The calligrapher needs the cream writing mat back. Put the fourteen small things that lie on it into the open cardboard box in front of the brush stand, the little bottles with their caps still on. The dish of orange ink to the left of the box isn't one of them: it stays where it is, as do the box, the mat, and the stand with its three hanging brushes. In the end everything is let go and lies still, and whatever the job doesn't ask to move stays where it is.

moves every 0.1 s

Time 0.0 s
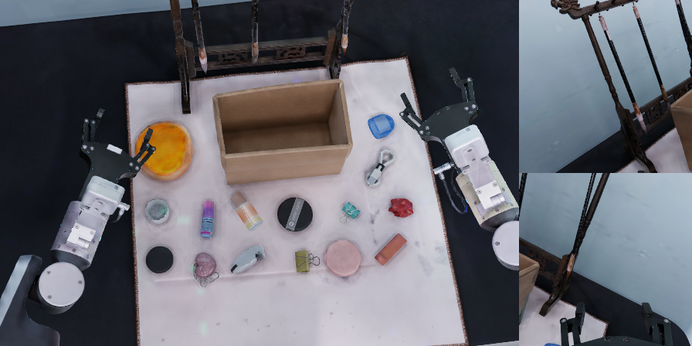C570 R562712364464503593586462534070e611695228 L450720351525508597589537474070e417693213

L500488500498500507500
L500477500496500514500
L502466499496502517500
L504463499495503518500
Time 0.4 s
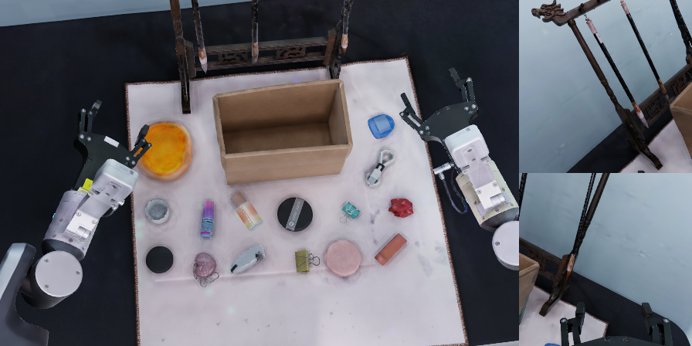C570 R562712364464503593586462534070e611695228 L450713350523521595581551470070e411689213

L510465497495503518500
L516468494496503518500
L524476491495504517500
L527480489495505517500
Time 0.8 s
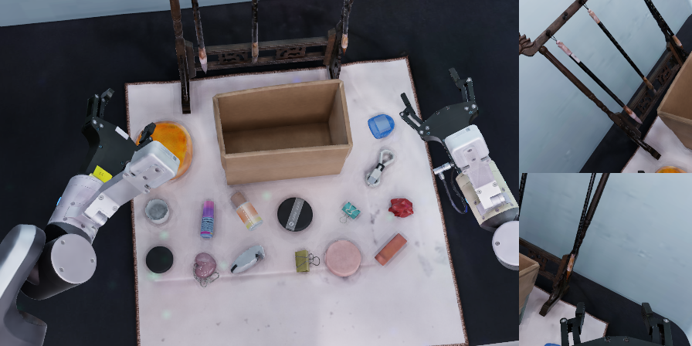C570 R562712364464503593586462534070e611695228 L456704347519536591564566461070e406682218

L530484488495506517500
L531487488495506518500
L532490488495506517500
L533490487494507516500
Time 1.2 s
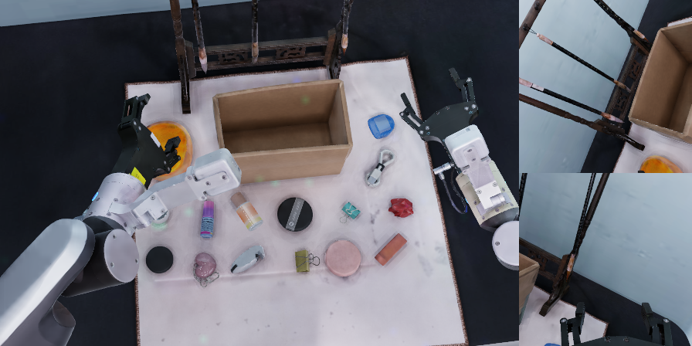C570 R562712364464503593586462534070e611695228 L467701342515550585543574449070e406677229

L534492487494507516500
L533491488495508516500
L534493488494509516500
L532493489494509516500
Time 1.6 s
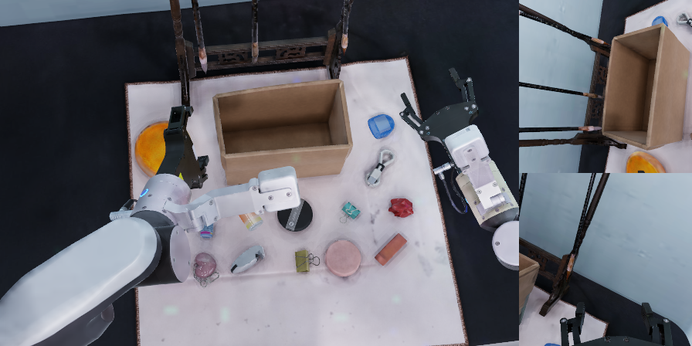C570 R562712364464503593586462534070e611695228 L480701337511563577520575437070e409668243

L532494489494509516500
L531496489493509516500
L531496490493509515500
L532499489493509514500
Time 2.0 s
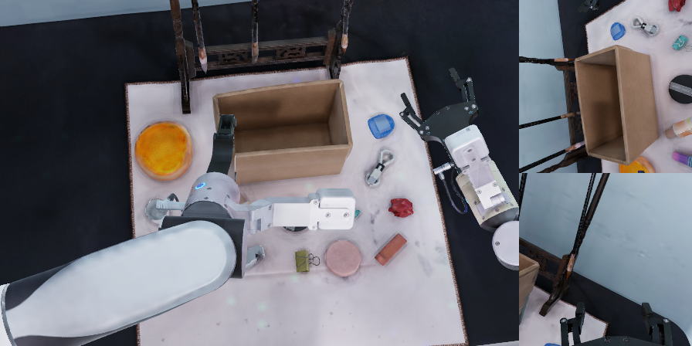C570 R562712364464503593586462534070e611695228 L492701331505574567496568426070e417658258

L531502488493510514500
L530503489492511514500
L529505490492511514500e533461526
L529508489492511513500e536462522
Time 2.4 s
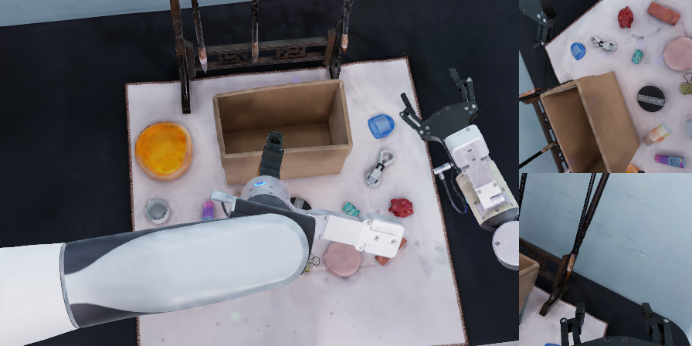C570 R562712364464503593586462534070e611695228 L504705326500583556473554420070e429647269

L525511493493512513500
L522517492491512513500
L516524493490511512500
L513527495490511512500e531487507
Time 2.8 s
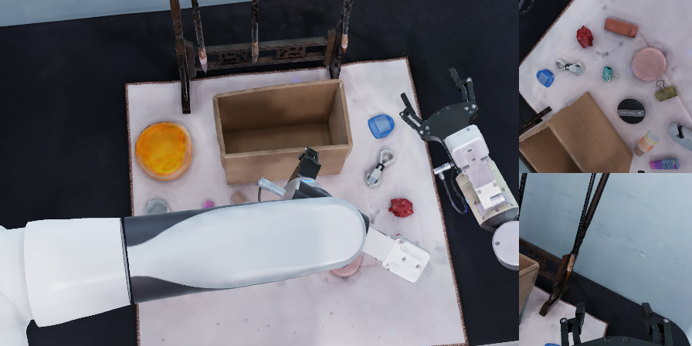C570 R562712364464503593586462534070e611695228 L512713322494590543452535420070e442641274

L507531497490512511500e528487506
L504528502491513511500
L500518501495506507500
L501517499495505505500
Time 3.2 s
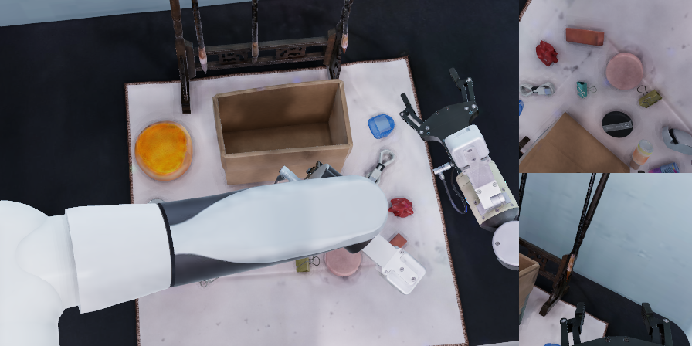C570 R562712364464503593586462534070e611695228 L514722323489593535437520425070e450639276

L500521498492508506500e518494501
L499522498492507506500e520492501
L499508504498504504500
L500508502498503503500
